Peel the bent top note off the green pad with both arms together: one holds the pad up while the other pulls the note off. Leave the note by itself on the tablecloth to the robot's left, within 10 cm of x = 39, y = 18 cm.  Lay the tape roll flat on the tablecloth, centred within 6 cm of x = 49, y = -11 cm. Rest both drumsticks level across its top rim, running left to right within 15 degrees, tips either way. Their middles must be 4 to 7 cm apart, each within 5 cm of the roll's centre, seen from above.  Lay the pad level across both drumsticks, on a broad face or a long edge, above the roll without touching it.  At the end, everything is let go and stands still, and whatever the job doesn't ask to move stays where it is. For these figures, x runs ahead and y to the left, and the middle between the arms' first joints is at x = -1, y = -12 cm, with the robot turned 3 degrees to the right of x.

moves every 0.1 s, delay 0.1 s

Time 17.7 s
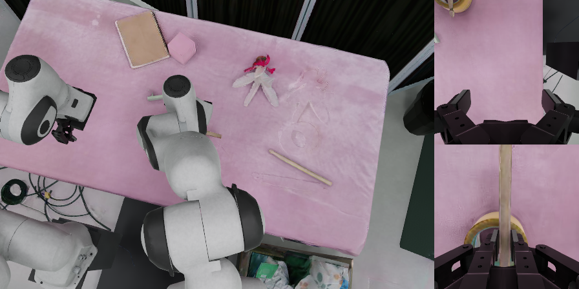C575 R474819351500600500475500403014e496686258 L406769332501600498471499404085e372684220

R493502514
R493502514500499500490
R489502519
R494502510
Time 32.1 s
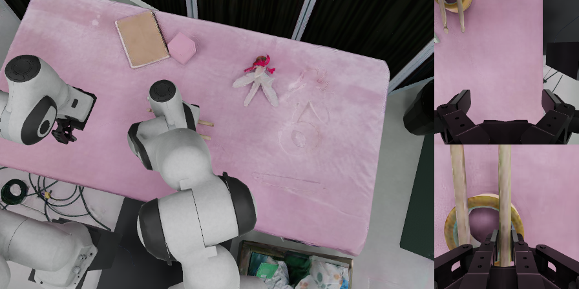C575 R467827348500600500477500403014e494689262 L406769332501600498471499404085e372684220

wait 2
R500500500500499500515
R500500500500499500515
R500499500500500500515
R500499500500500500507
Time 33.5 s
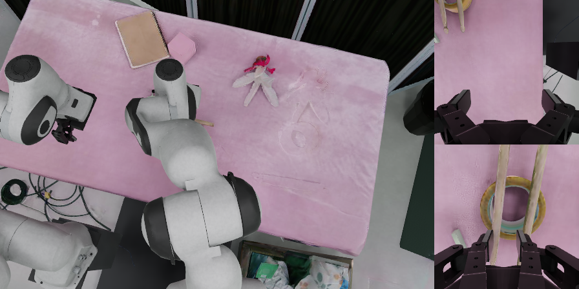C575 R463816359489599500490499401029e496690263 L406769332501600498471499404085e372684220

R489502532500491510500
R489502529499491509500
R492502518499495505500
R493501515500496504500
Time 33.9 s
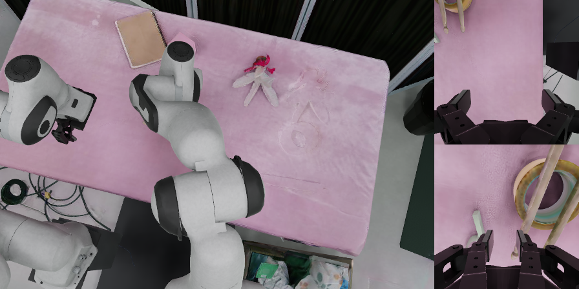C575 R458818372476597497503498400029e499698274 L406769332501600498471499404085e372684220

R493501515501495505500
R494502517500496506500
R497503514499496505500
R497500507500497502500
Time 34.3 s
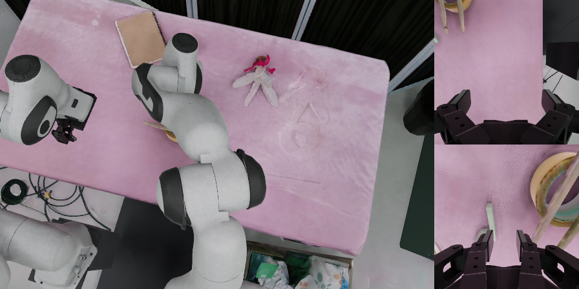C575 R457819378471596496510499400029e500702278 L406769332501600498471499404085e372684220

R495499506500498502500
R497501506
R497502508500498503500
R497501508500498503500
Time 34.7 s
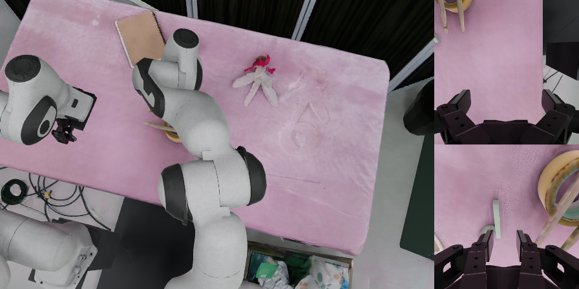C575 R455818380469595496512499401029e501704280 L406769332501600498471499404085e372684220

R497500507500498503500
R497500507500498503500
R498501504
R500501502
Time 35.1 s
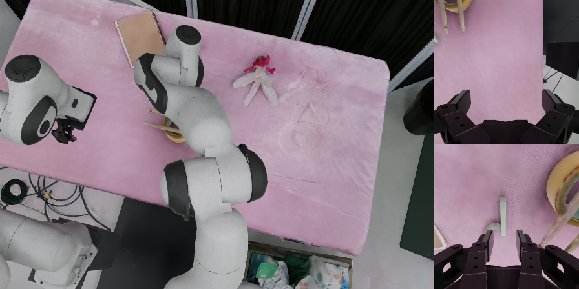C575 R454819382466594495515500401029e501706282 L406769332501600498471499404085e372684220

hold
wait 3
R499510501
R499521502
R496532503500499500500
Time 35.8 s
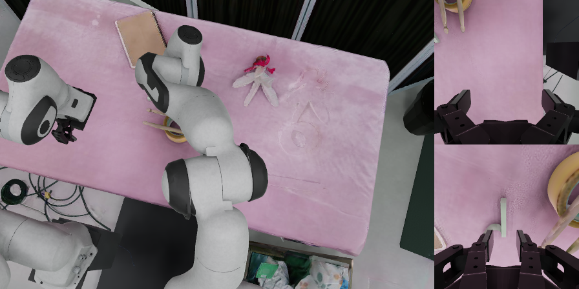C575 R454821383466594494515499401029e502708283 L406769332501600498471499404085e372684220

R495533503
R493527502
R493523501
R494518500
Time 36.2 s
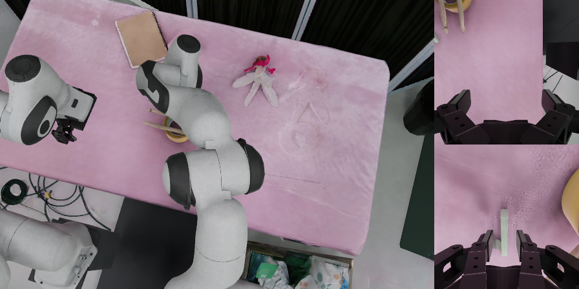C575 R452834383465594494516499401029e501714288 L406769332501600498471499404085e372684220

R496515501
R499507502501500499471
R500502502501500499471
R500500501500500499475
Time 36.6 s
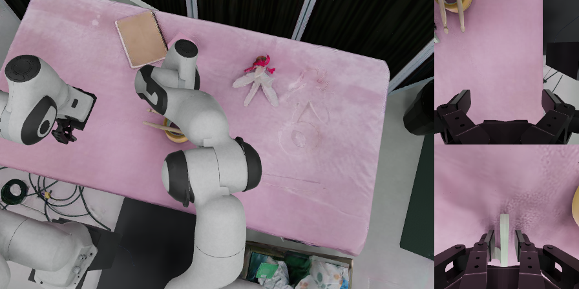C575 R450839383466594494516500401021e500717289 L406769332501600498471499404085e372684220

R500500500500500499484
R501501500500500499491
R501501500500500500491
R501488500500500500491
R501475500
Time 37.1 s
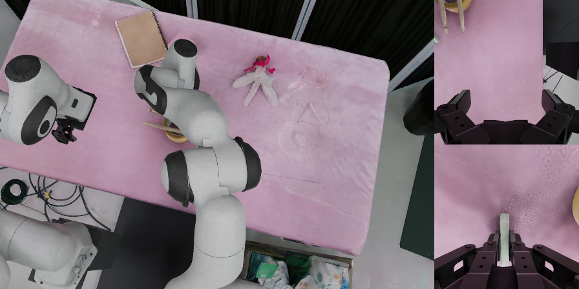C575 R450838383466594494516500401009e500716288 L406769332501600498471499404085e372684220

R500464498
R499463497
R499466497
R502471487500502500491
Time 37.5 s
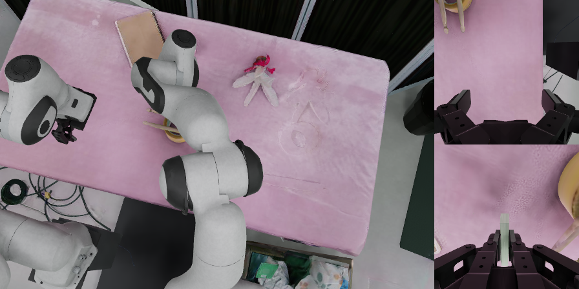C575 R450822383466594494516500401009e500708283 L406769332501600498471499404085e371684220

R504474477500504500491
R505486467500505501491 L509507501500503496460
R505494466500506501491 L517514503500506493460
R507500466500506500491 L523522504500508490460
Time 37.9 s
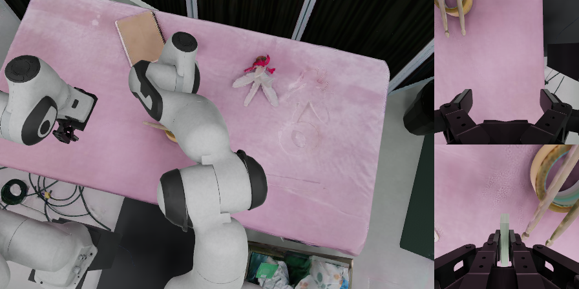C575 R453815372466594496509499400009e501698274 L410772332506600498466500406071e371683222

R506498466501506500491 L525522505500509489460
R505496465501506501491 L526521504500509489467
R506497465500507501491 L525521504500509489477
R507498466500506500491 L525521505500509489486
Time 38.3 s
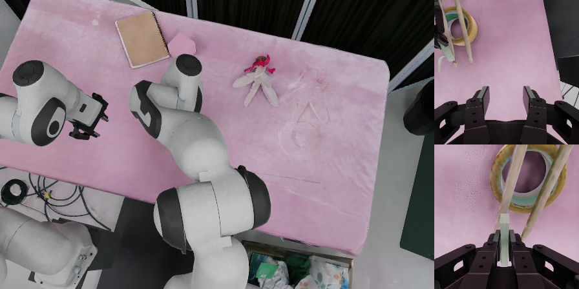C575 R456815358466594499499499400009e501690264 L420781334521598496454507411032e369681230

R506497467501506500491 L525521505500509489500
R506497465501506500491 L526521504500509489500
R506497465501506501491 L526521504500509489500
R507497466500506501491 L525521505500509489500
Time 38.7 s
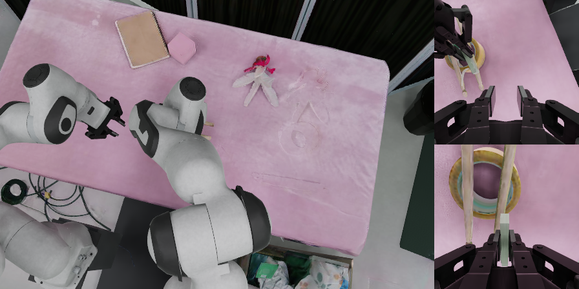C575 R459813344466594503490499401009e499683252 L431789336536593493444515419028e369678241

R506497468500505500491 L524520505500509489500
R503498480501503500491 L516512504500505493500
R502499484501503500491 L512510504500504495500
R503500484500503501491 L513508503500505494500
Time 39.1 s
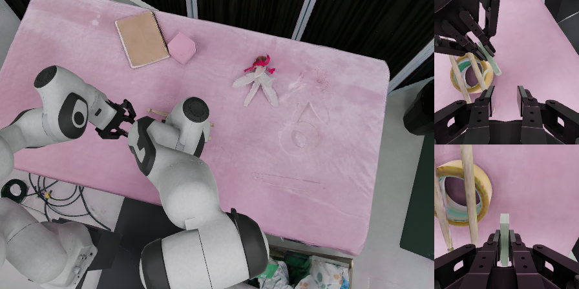C575 R461813335466594505484499401009e497680242 L438795337545589489438522425028e373676252

R504499481500503500491 L514511503499505494500
R502497485 L511510503500504496500
R500499492 L506503502500502497500
R501500494500501500491 L504503501500501497500
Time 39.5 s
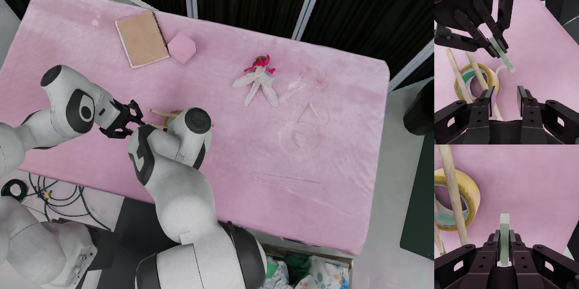C575 R462812328466594506481499402009e496678237 L443799338550586486436525428028e376676258

R502500494501502500491 L505504502
R502499491 L507505501500502498500
R501499491500501500491 L506505502500503498500
R500499492 L505505502500502497500
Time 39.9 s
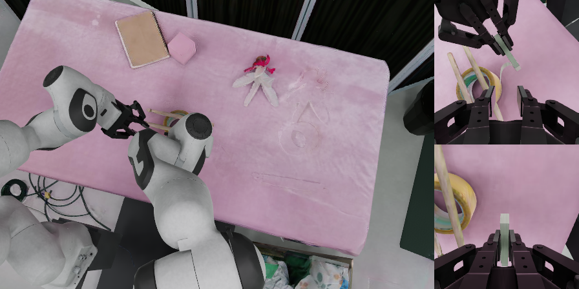C575 R463812326467594507479500402009e496678235 L445801338552584485434528430028e378676260

R501500492500502501491 L505505502500502497500
R501499494 L505503501
R500499497 L502501501
hold
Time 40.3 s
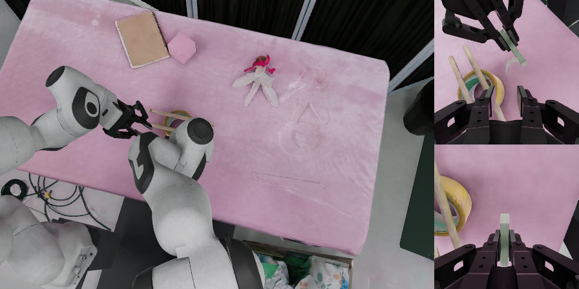C575 R463812324466594508477500403009e495677233 L446802338553583484434529431028e380676262

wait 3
L506506498500501500500
L512514495500502500500
L514519495
L513519498
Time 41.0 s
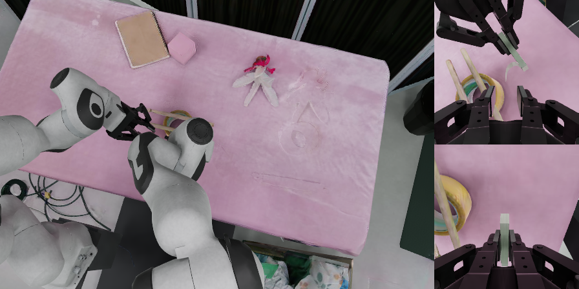C575 R463812324466594508477500403009e495677232 L450807336553583482432529432028e383677265

L509513499
L507511499
L504506500500500500472
L501502501500500500472
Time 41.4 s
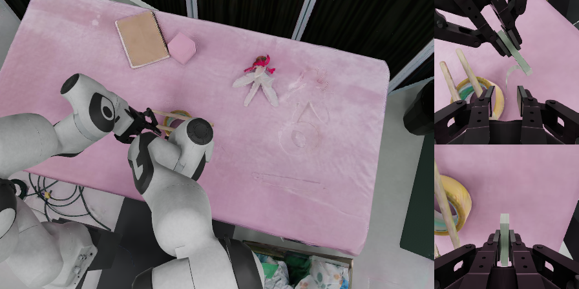C575 R463812324466594508477500403009e495677233 L453811336553583483433529432024e388678268

L500500501500500500476
L500500500500500500486
hold
hold
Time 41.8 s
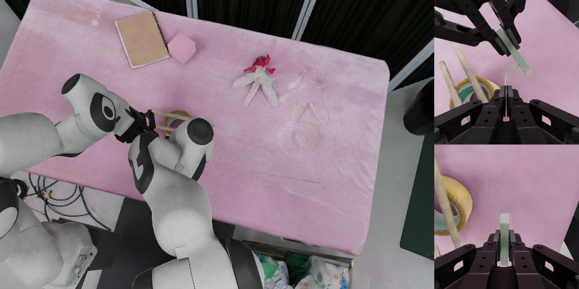C575 R463812324466594508477500403009e495677232 L452811336553583483433529432002e388678268

L498500503
L496500505
L493500508
L491501508
L493502505
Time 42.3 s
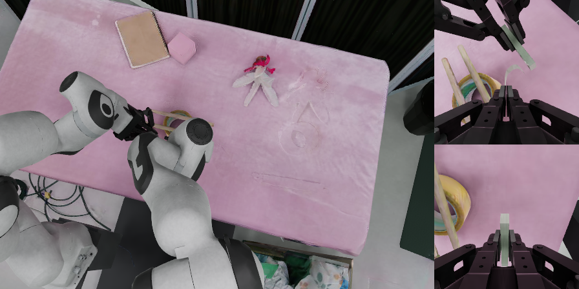C575 R463812324466594507477499403009e495677232 L451811338554583483433530432002e388678269

L495501504
L495501504
L493502505
L493502505
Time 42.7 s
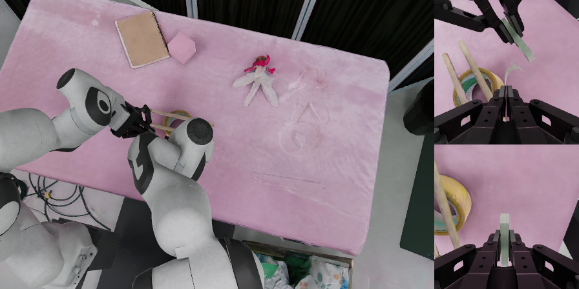C575 R463812324466594508477500403009e495677232 L449811340554583483433530432002e388678270

L494502505
L496501503
L497502501
L498501499
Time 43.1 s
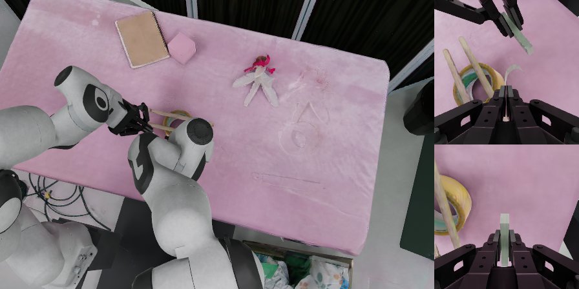C575 R463812324466594508477500403009e495677232 L447811342554583483433530432002e389678270

L498502500
L498502500
L498501500
L499501500
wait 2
R501501505500493499491 L492502501
R501501509500487499491 L484505503
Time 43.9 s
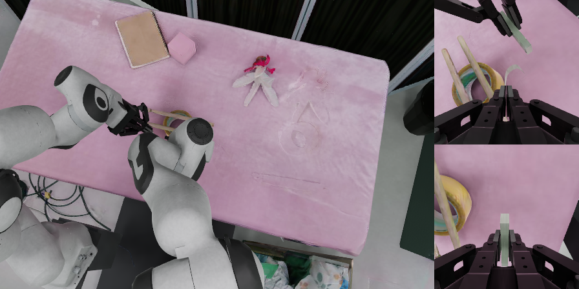C575 R463812324466594507479500402009e495678233 L447811342553583483433529432002e389678271

R502501514499484501491 L476507505
R503501514499482501491 L476507505
R503501514499482500491 L476506505
R502501514499482500491 L476506504
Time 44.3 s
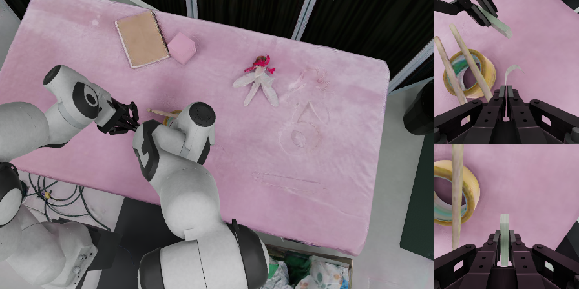C575 R464812330466594497508500400009e498679242 L436814344553583483433529432002e388679273

R502501513499482500491 L476507505
R503500514499482501491 L476508505
R502500514500481500491 L476507505
R502500514500481500491 L476506506
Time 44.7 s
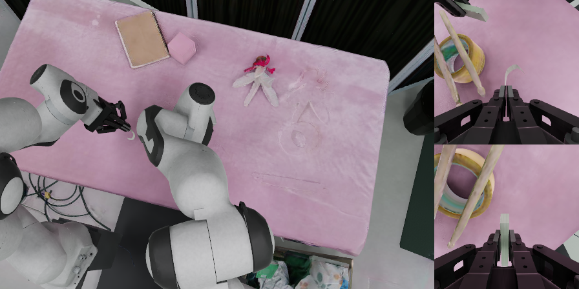C575 R465813336468594488536500407009e501682250 L425817346553583483433529432002e387679275

R503501513499482500491 L476506506
R503501513499482501491 L477507506
R503500514499482500491 L477507505
R502500514499482500491 L476507505
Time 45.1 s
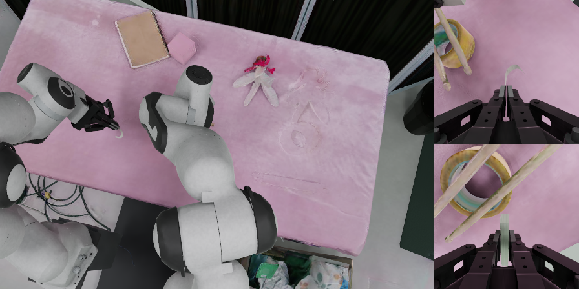C575 R466814341473594480560500420009e503686258 L415820348553583483433529432002e387680279

R502500514499482500491 L475507506
R502501514499482500491 L476507506
R502500513499482500491 L477507506
R501499514500482500491 L477507505
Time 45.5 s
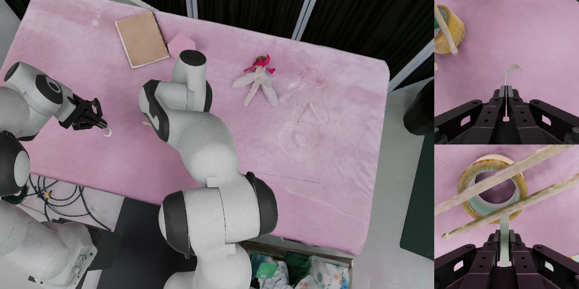C575 R467814346479594473578500437009e504690264 L406823350553583483433529432002e388682283

R502499514500482500491 L478510505
R503500514499482500491 L479513505
R502502513499482500491 L486518504
R502502512499485500491 L494519503
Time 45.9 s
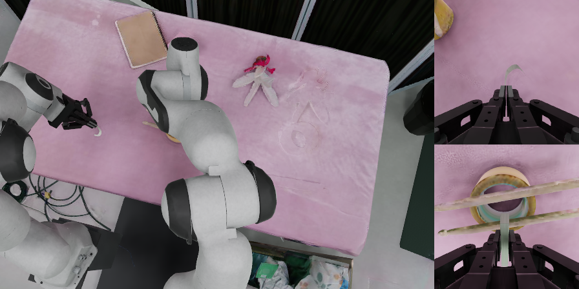C575 R468815353488594468593500464009e504695271 L395828352553583482433529432002e389685290

R500501508499490500491 L499515502
R500505505500494500491 L501510503
R500508502500497500491 L500507502
R500510501500498500491 L501507501
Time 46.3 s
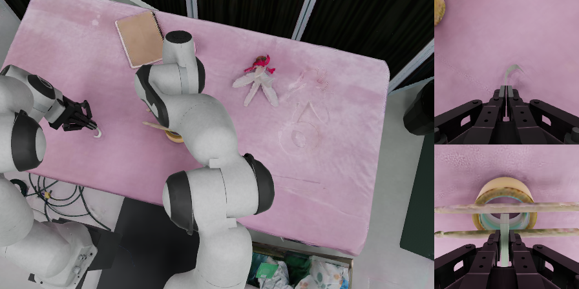C575 R469817355492594467597499475009e504699275 L395833352553583482433529432002e391688295

R499508502500498500491 L501507501
R499506502500498500491 L501505502
R499504501 L500504501
R500505501 L500504501
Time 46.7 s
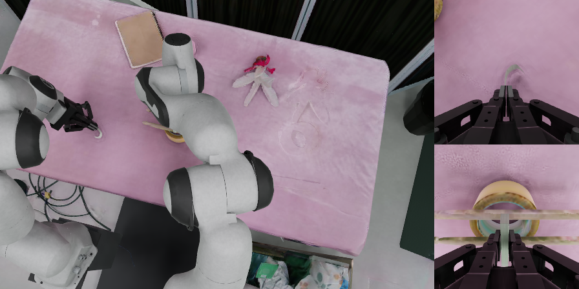C575 R469820355493594466597499477009e504701277 L395835352553583482433529432002e392689296

R500505501 L501505501
R499505501 L501505501
R499502501 L501503501
hold
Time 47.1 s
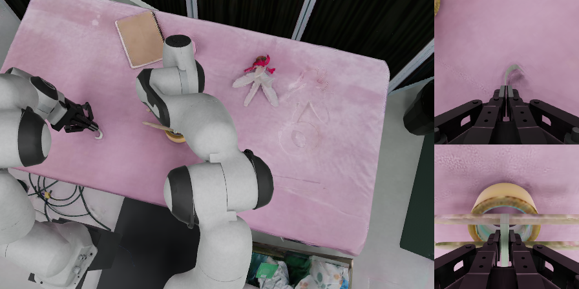C575 R469822355493594466597499477009e504701278 L395837352553583482432529432002e392690297

hold
hold
hold
hold
hold
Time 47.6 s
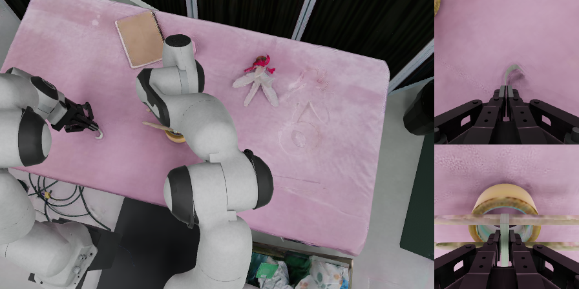C575 R469822356493594466597499477009e504702278 L395837352553583483433529432002e392690298

hold
R500499499500500501519 L500500500500500500516
R500499499500500501519 L500500500500500500516
R500499499500500500518 L500499500500500500514
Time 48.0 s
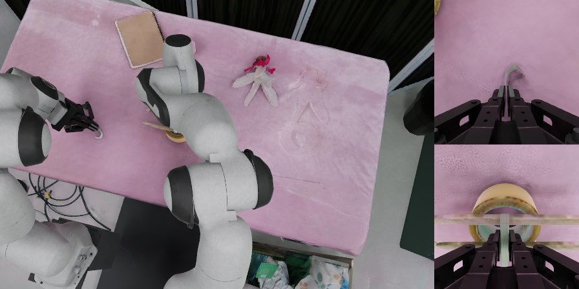C575 R469822356492594466597500477014e504702278 L395837352553583483433529432009e392690298

R500499499500500500510
R501490503 L495491502
R502480507 L489483503
R502465508 L486467504
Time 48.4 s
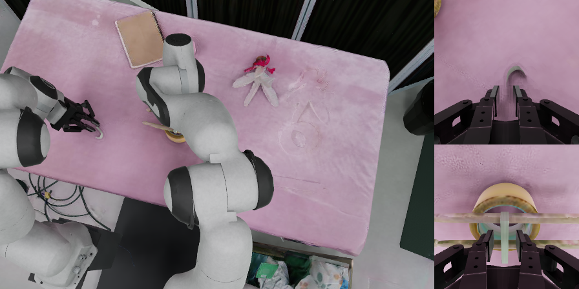C575 R469820356492594467597500477028e504701277 L394835353553583483433529432018e391689296

R501457507 L488458503
R501461504 L492462501
R501469503 L494470499
R500488501 L498487498
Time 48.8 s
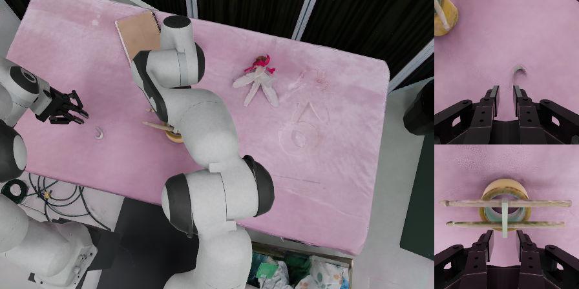C575 R470802359493594467597499477028e503697273 L389818355554583483433530432018e384683286

R499498501 L500496499
R499502500 L500502499
hold
hold
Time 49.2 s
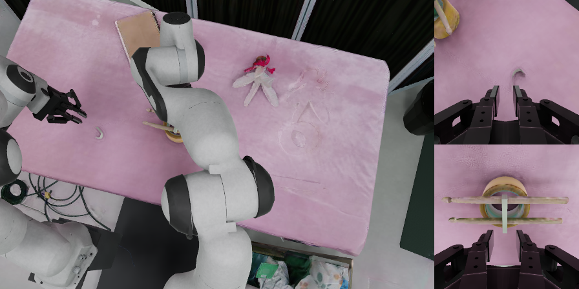C575 R470801359493594466597499477028e503697273 L389817354553583483433529432018e383682284

hold
hold
hold
hold
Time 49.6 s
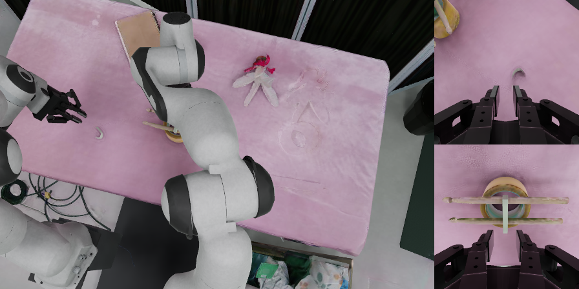C575 R470801359492594466597500477028e503697273 L389817354553583483433529432018e383682284

hold
hold
hold
hold
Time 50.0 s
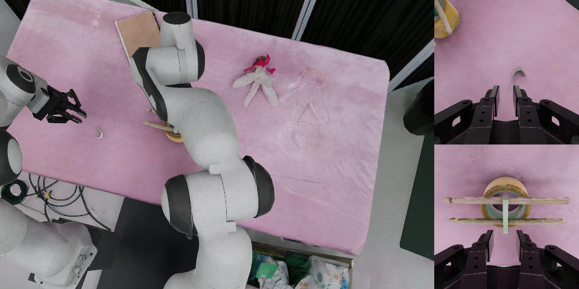C575 R470801359492594466597500477028e503697273 L389817354553583483433529432018e383682284

hold
hold
hold
hold
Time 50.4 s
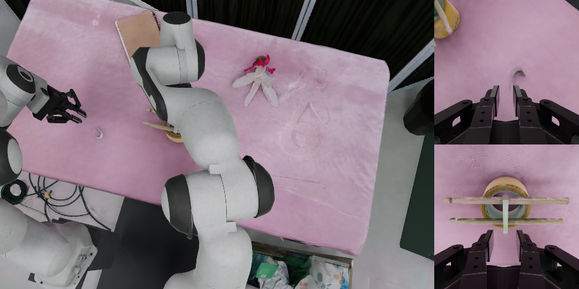C575 R470801359492594466597500477028e503697273 L389817354553583483433529432018e383682284

hold
